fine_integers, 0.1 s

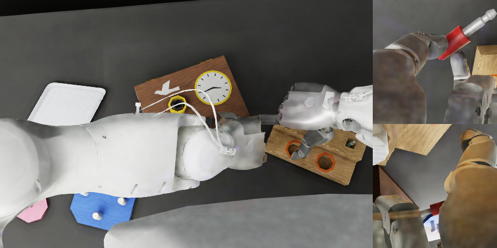R 390 -171 56, -7 18 -98, -70 -71 -8, 94, tips -62 -45 198, -63 -154 196, -22 -77 97, -3 -81 91, 17 -86 82. L 352 -78 70, 18 4 -98, 24 -97 0, 9, tips -38 92 189, -38 109 190, -17 81 98, 1 83 91, 21 85 83. Camera 196 38 899, 27 -3 -96, -10 -99 0
38993,-17108,5590,-27683,11318,1953,9377,-6195,-4509,19775,-6265,-15368,19559,-2198,-7702,9656,-274,-8080,9147,1705,-8617,8246,35180,-7803,7018,-30844,-3699,-2908,940,-3811,9217,18939,-3821,10895,19042,-1749,8061,9816,95,8259,9126,2129,8493,8337

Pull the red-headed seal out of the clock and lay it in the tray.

38796,-17962,7828,-27713,11302,1948,9582,-6186,-4534,19782,-6247,-15332,19569,-2198,-7702,9656,-275,-8083,9144,1705,-8617,8246,35488,-7511,9891,-30794,-3967,-2898,0,-3845,9159,18978,-3822,10900,19045,-1751,8064,9813,95,8259,9126,2129,8493,8336
